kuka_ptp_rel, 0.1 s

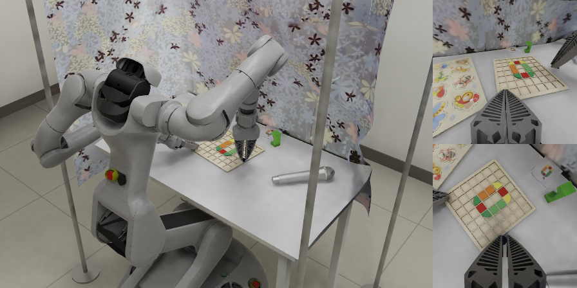R joints 47 -7 -143 -89 140 -38 -9, 494 -23 42, 11 10 -99, 70 -71 0, 10. L joints 106 27 -7 -142 -26 52 -1, 451 194 19, 75 -25 -61, -32 -95 0, 0. Camera -855 -990 1234, 64 52 -56, 63 -77 0

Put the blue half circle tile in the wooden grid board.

R: PTP_REL {A1 -0.48, A2 1.62, A3 0.77, A4 0.89, A5 -0.06, A6 -0.14, A7 -0.02}
R: GRIP(7.5)
L: PTP_REL {A1 -0.13, A2 0.00, A3 0.03, A4 0.06, A5 -0.02, A6 0.05, A7 0.00}
